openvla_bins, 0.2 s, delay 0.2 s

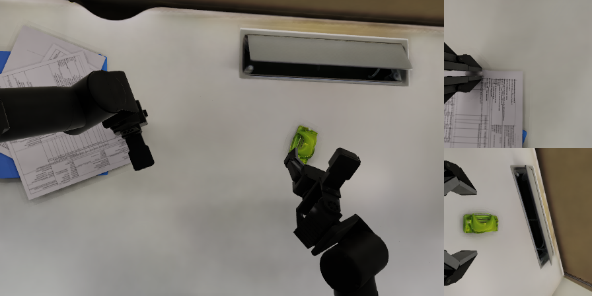R 215 26 853, 15 -55 82, 92 38 8, 90. L -230 -60 918, -12 9 99, -92 36 -15, 9. Camera 950, 12 -9 -99

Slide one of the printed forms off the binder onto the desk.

128 128 128 128 128 128 214 130 128 121 128 129 127 0
